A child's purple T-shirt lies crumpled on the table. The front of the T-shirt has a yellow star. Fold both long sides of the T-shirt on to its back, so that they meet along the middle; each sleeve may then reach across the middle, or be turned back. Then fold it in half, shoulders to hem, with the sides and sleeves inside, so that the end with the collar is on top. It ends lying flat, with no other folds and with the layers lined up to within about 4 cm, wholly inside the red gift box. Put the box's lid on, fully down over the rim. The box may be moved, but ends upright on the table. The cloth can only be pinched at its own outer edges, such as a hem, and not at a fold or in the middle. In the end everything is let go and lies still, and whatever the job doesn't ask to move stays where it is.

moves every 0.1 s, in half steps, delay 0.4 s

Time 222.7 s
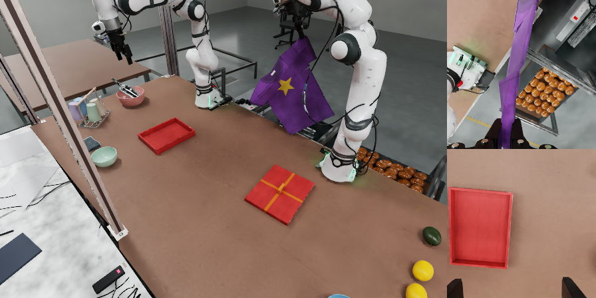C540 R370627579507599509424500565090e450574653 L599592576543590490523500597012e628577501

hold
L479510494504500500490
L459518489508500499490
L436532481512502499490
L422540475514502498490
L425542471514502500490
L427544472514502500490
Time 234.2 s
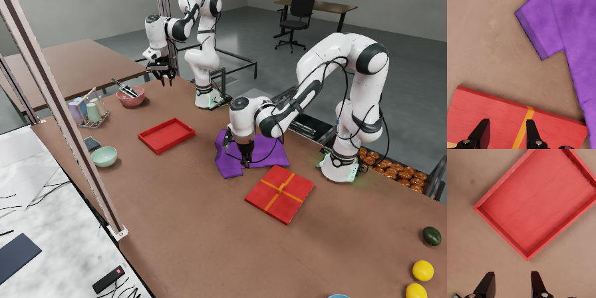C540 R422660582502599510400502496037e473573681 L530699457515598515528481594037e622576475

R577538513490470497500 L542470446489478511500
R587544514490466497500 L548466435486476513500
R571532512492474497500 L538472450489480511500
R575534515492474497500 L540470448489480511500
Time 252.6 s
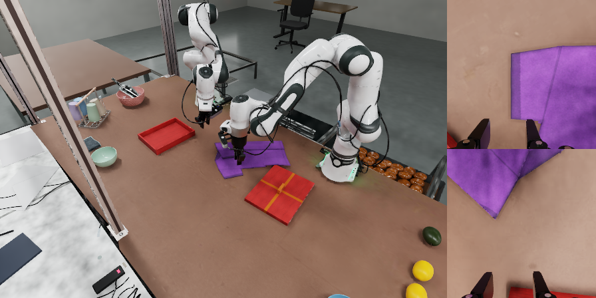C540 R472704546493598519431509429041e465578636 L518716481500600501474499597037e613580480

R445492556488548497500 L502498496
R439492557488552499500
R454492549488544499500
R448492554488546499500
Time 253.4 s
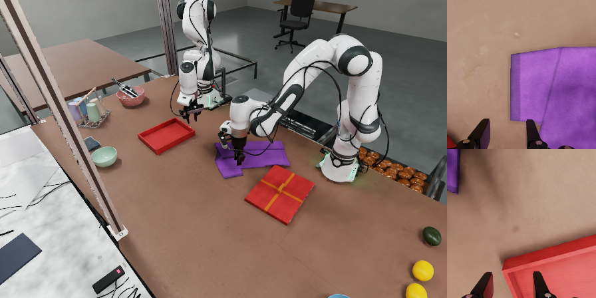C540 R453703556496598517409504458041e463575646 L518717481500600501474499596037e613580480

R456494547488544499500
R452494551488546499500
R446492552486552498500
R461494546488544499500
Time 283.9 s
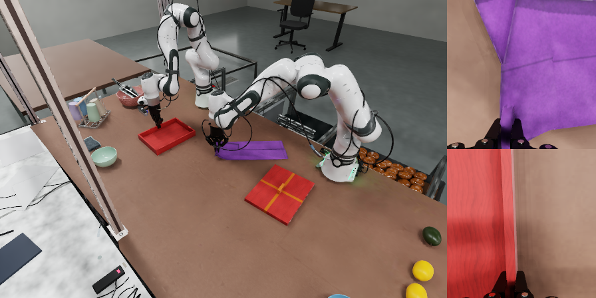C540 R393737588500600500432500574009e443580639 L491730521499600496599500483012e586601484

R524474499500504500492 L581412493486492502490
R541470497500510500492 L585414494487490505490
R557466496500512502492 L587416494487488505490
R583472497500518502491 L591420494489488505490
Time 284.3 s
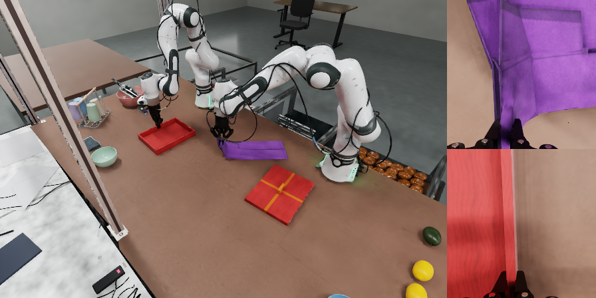C540 R393737588500600500432500574009e443580639 L498717522498599490599501485012e595592486

R603478500500520502491 L595424495491490507490
R614482503500522502491 L597428497493490507490
R586486508500516504491 L579446497495492506490
R584486507497518506491 L583450499497492508490
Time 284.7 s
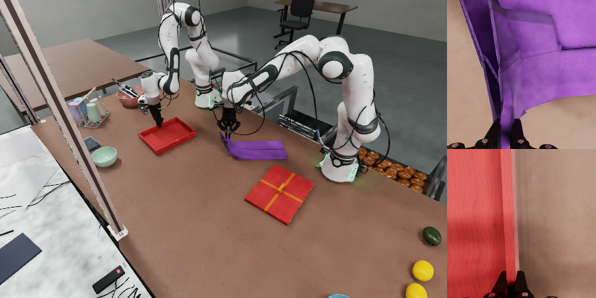C540 R396734587501600500435501576009e445579641 L507706522496599484599502489012e606584488

R582488505497520506491 L587454500499492510490
R592488502497522508491 L596454503500492514490
R576488501497516508491 L580460505503494512490
R580488501497518508491 L584456504502494514490
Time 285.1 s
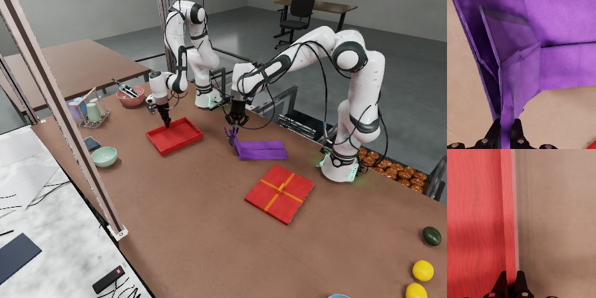C540 R409733586503600501443501582009e450577644 L517698521492598480599506491012e619578489

R582488501495520507491 L586454502502494516490
R593488500495522507491 L592454502502494518490
R574488502495516507491 L578460503502494514490
R578488501495516507491 L570462502502494514490
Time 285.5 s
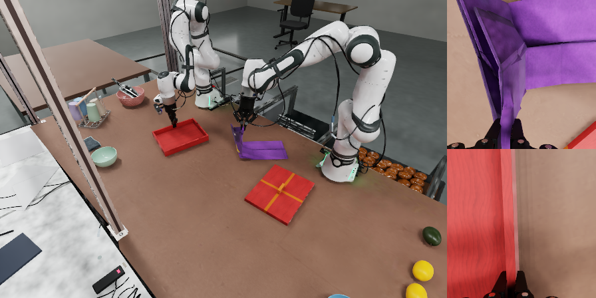C540 R421733585503600502451500587009e454576645 L527694521488597478599511493012e631574489

R580486501495518507491 L562464501505494513490
R591488498495522507491 L562468503505496513490
R572488500493516505491 L550474506505496511490
R574488500493516505491 L536478506505496509490
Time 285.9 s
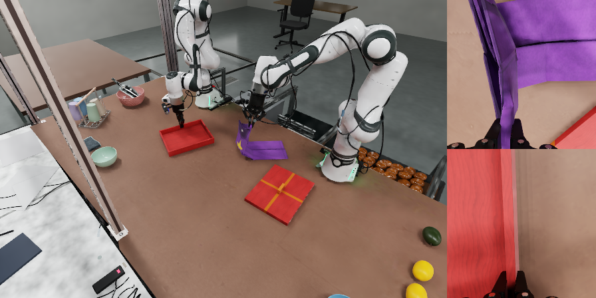C540 R434733584503600503460499592010e458575647 L538689521481595477598518495012e646572489

R578488501493520505491 L523482507505496507490
R591488498493524505491 L515486508506498503490
R574488500493518505491 L513488510506498503490
R579488499493518505491 L511490511
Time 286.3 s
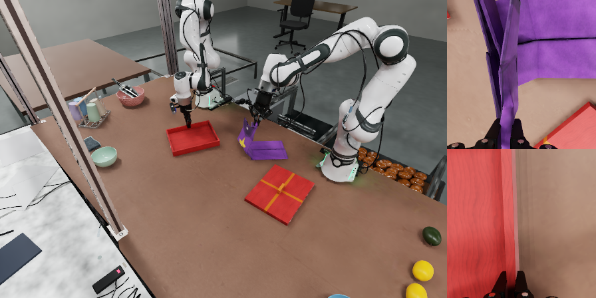C540 R445733583502600503468498595010e461574648 L543687521478595477597522495012e655572489

R581488499493522505491 L509488507
R591490498491524505491 L508490503
R573490498492518503491 L506492501
R573490492492518503491 L502496498
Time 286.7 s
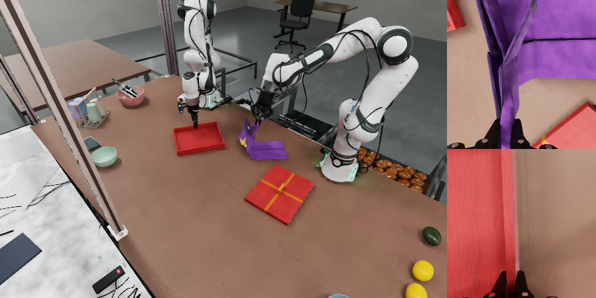C540 R457733582502600504477497597010e464574649 L545686521477595478597523497012e658572489

R574490486492522503491
R579490481492522503491
R574490454492518503491 L498504500
R564492429494514503491 L498504500
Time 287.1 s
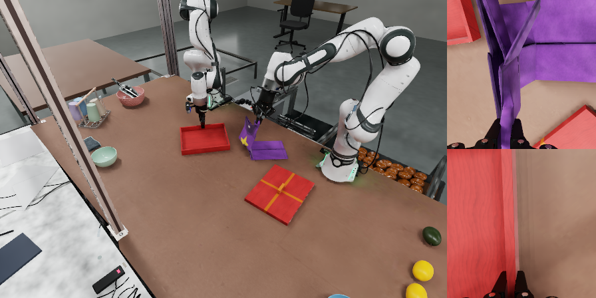C540 R468733582501600504485497599010e466574649 L546685522475595479597525497012e660572489

R547496421494510501491 L498504502
R533508419498506500491 L498504502
R524516426 L498502502
R518520434 L498502502
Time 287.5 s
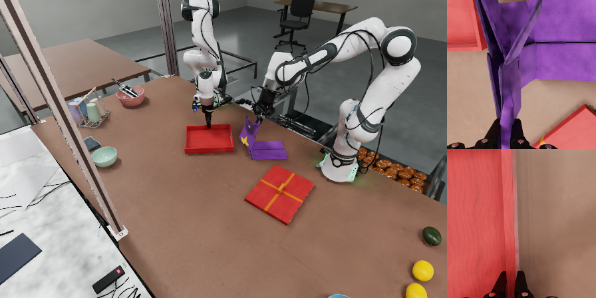C540 R478731580501600502495498600009e468574649 L546684522475594479597525497012e661573488

R513520441 L498502502
R509518453 L498504502
R508520463 L498504502
R507522473 L498504502
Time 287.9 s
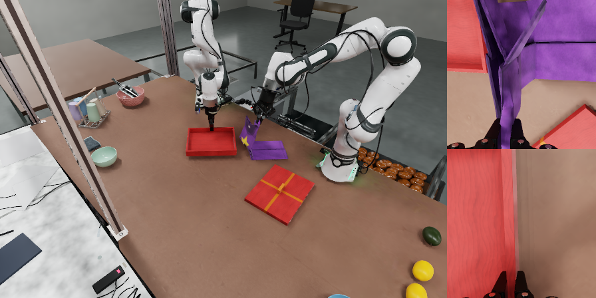C540 R482730568501600500497500600010e467576643 L546684522475595479597525497012e661573488

R507524477
R506524479
R508524481
R510526483 L496498502
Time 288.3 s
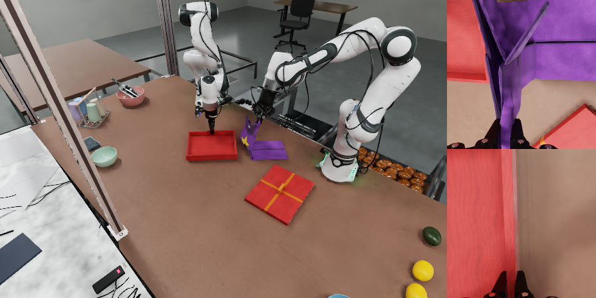C540 R483732564502600501497499600010e466578638 L546685522475595479597525497012e661573488

R512522487 L496496502
R511520489 L498496502
R511518491 L498498502
R511518491
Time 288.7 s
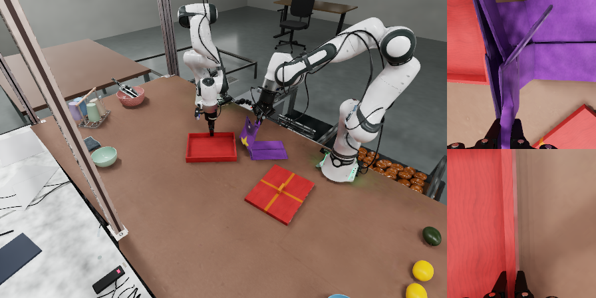C540 R482734562501600502498498600009e465579634 L546685522476595479597524497012e660572488

R511518491
R511516491
R511516493
R509510495
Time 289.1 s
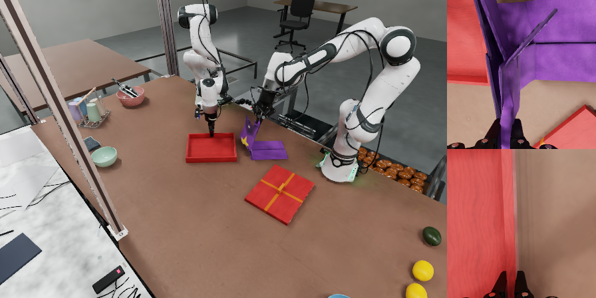C540 R482734562501600502498498600009e465580633 L546685522476595479597524497012e660572488

R504506496
hold
hold
hold
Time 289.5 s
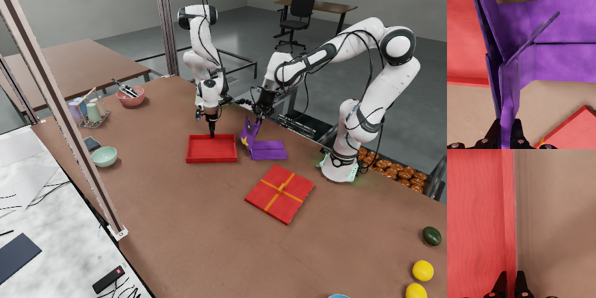C540 R483736561501600500498500600010e465580632 L546685522476595479597524497012e660572488

R498496502
R498496502
R498496502
R498496502
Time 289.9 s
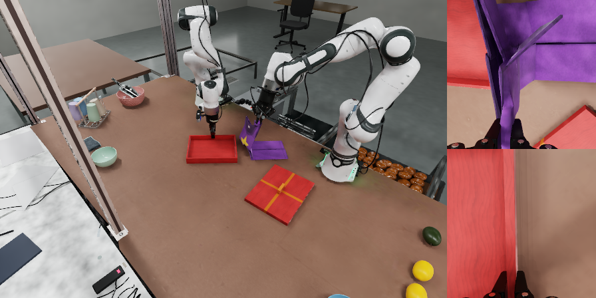C540 R484737560501600500498500600009e465581631 L546685522476595479597524497012e660572488

R498496502
R498496502
R498496502
R498496502
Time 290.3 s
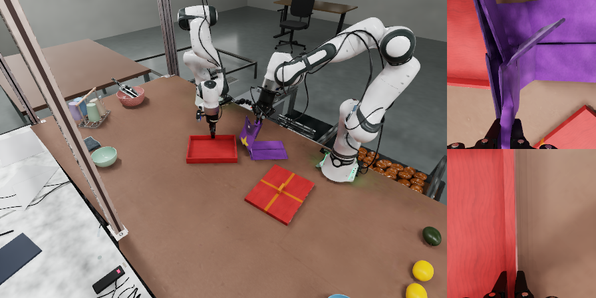C540 R484737560501600500498500600009e465581631 L546685522476595479597524497012e660572488

R498496502
R498496502
R498496502
R498496502
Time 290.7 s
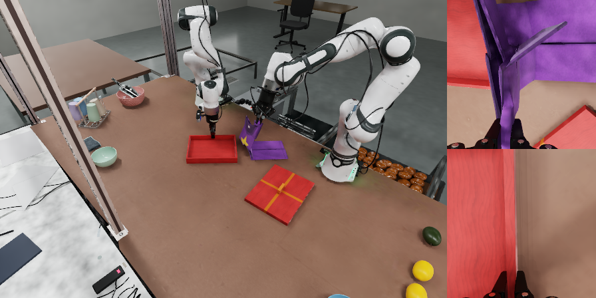C540 R484737560501600500498500600009e465581631 L546685522476595479597524497012e660572488

R498496502
R498496502
R498496502
R498496502
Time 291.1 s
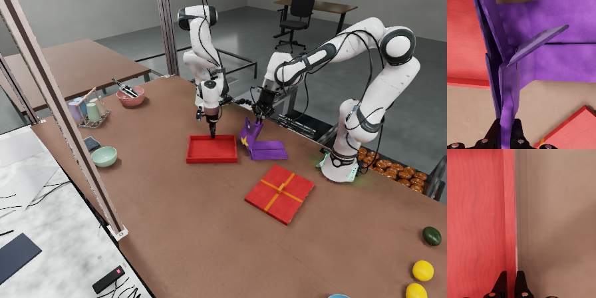C540 R484737560501600500498500600009e465581631 L546685522476595479597524497012e660572488

hold
hold
hold
R500500504
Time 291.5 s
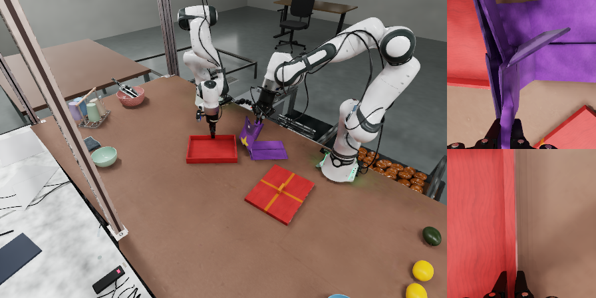C540 R484737560501600500498500600009e465581631 L546685522476595479597524497012e660572488

R500500504
R500502504
R500502504
R500502504
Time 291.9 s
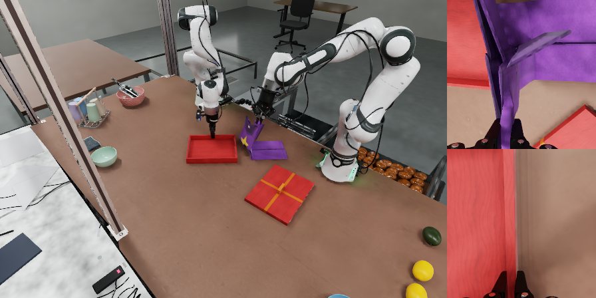C540 R484737560501600500498500600009e465581631 L546685522476595479597524497012e660572488

R500502504
R500502504
R500502504
R500502504
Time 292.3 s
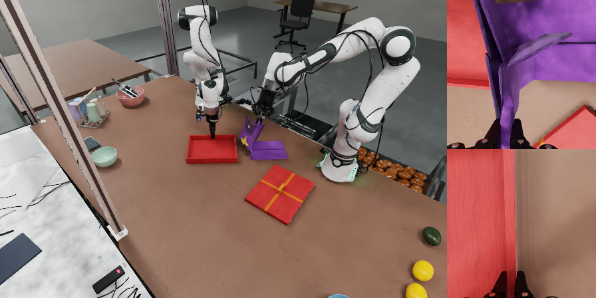C540 R484737560501600500498500600009e465581631 L546685522476595479597524497012e660572488

R500502504
hold
hold
hold
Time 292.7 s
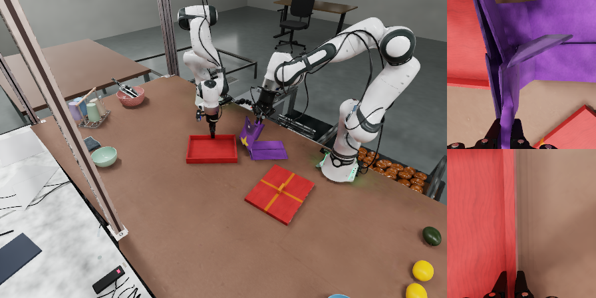C540 R484736560501600500498500600009e465581631 L546685522476595479597524497012e660572488

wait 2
R500502502500502500531 L475496503
R500500502500502500531 L453492507500500498490
R500494500500500500531 L426490512500502496490
R500486496500500500518 L406494513
R500482496500500500505 L400498513501502494490
R500464496 L396502512503502492490
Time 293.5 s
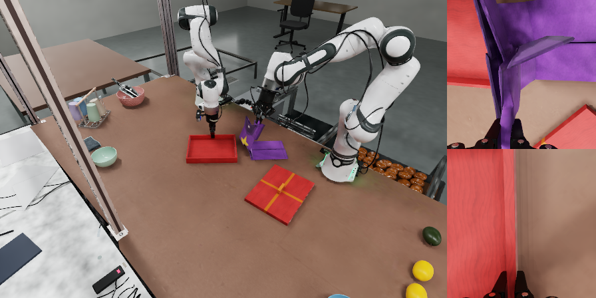C540 R483737561500600500498500600016e465581631 L545684522475594479597525496012e659572488

R498446498 L394502514503504492490
R500436500 L398500513503504494490
R487426509 L394500510502506496490
R472424517 L392500508502506498490
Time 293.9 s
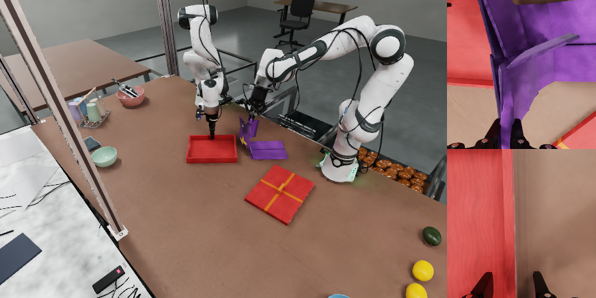C540 R483735561500600501498499600040e465580633 L534681524475594478597524495012e649572489

R463428522 L397500506502508498490
R450438529 L397504502502508502490
R442446532 L395508500502508504490
R434452535 L396510498501508506490
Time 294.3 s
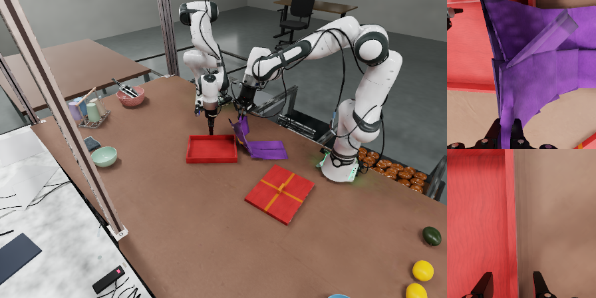C540 R481727561499600501499499600040e467577641 L520681526476595479597523494012e636573490

R428454534 L394510498503508506490
R426452534496498496500 L391510500505508509490
R428452532496498496500 L389512501505508511490
R455464521496498496500 L417510501503508508490
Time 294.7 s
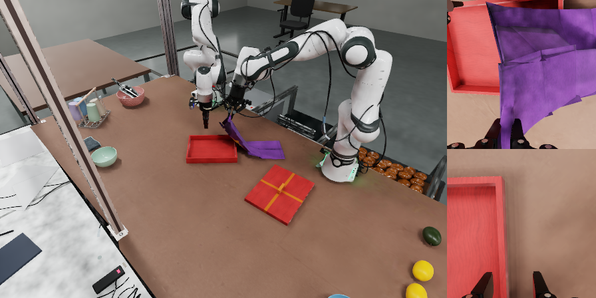C540 R472718566498600501499499600040e468573653 L506680527474594480596525492012e624576490

R456464519497498494500 L417512501503508508490
R453462521497496494500 L413510500503508508490
R439458523497496494500 L401508499505508511490
R454464515495496493500 L422508499503508508490
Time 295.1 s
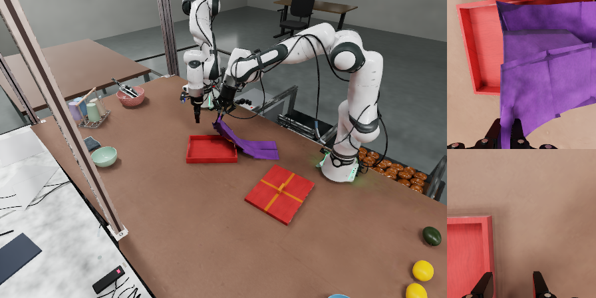C540 R459712572497600502500498600040e469572663 L493681527469593481595529490012e615579489

R452462517495498493500 L418512499503508508490
R449460520495496493500 L412512498503508510490
R437456523497496494500 L400512497505508513490
R452464515496496496500 L422510497503508510490
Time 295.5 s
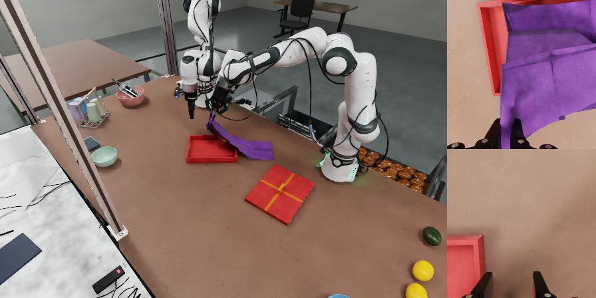C540 R449707577497600502500498600040e470572671 L481681526465592482593534489012e607583489

R446462516496496496500 L418512497503508510490
R442460518496496498500 L414512498503510510490
R429456522496494498500 L402510497503510512490
R442462516496494500500 L420510499503508510490
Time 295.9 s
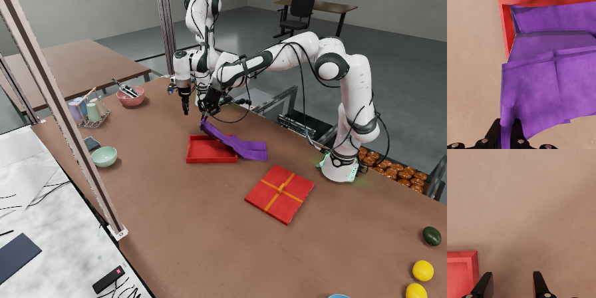C540 R441702581499600502500498600040e471572677 L470682525460590483592538488012e601588489

R438460515496494500500 L416512498501508510490
R432456516498494502500 L411512500501508512490
R421452521498494502500 L401510499502510514490
R434458511498494500500 L420508499501508510490
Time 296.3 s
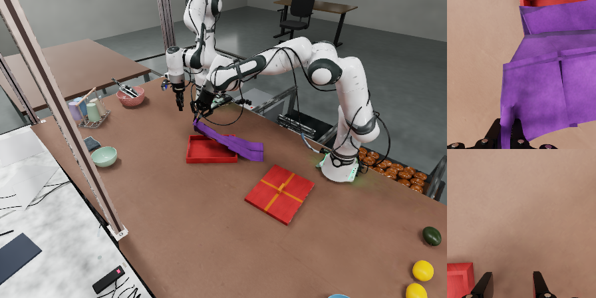C540 R433698586501600501501499600040e472573681 L460683524456589485590542486012e595593489

R432454510498494500500 L420510497501508510490
R426452512498494500500 L418508497501508510490
R420452513498492502500 L416506496501508510490
R433458508498494502500 L430506498501508508490
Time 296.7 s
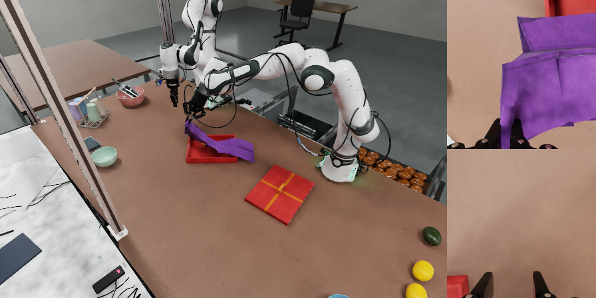C540 R425694590500600501501499600040e474574685 L451684523452587486588546485012e590598489

R441462505498494500500 L432508498501506508490
R451466503498494500500 L436508499501506506490
R454468501498492500500 L438506499501506506490
R454470499500494502500 L444506500502506504490
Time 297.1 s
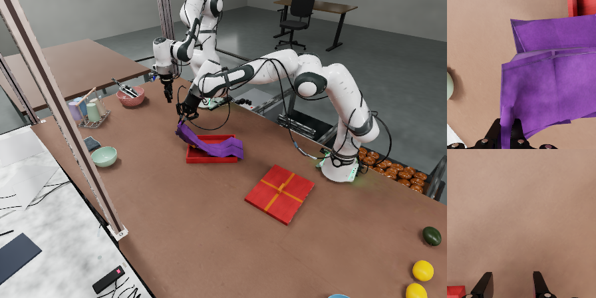C540 R415689594500600501501499600040e474574687 L440685522449585488586549484012e584605489

R460472497500494502500 L456508501
R471478493500494502500 L464508502
R477482489498494502500 L470508503
R479484490498492502500 L472506503502504500490
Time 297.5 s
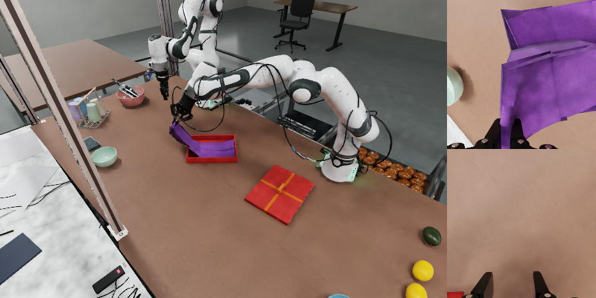C540 R411687596501600500501500600040e475575687 L434685521447584489584551483012e580610489

R481484490498492500500 L472506503
R481484490498494500500 L472506503
R483486490 L475508503
R489492493 L481508506
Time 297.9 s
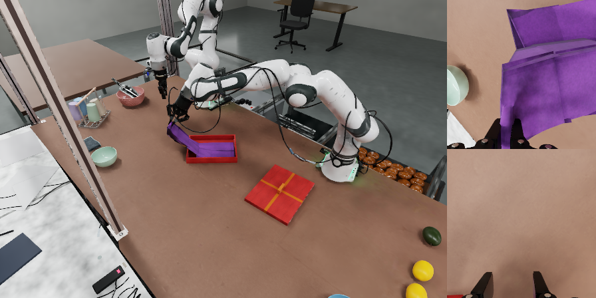C540 R409686597500600501501499600040e475575687 L430685521445583489583552483012e577615490

R495498493 L487508509
R496504496 L493506509
R498506498 L495506507
R498508498 L497506508
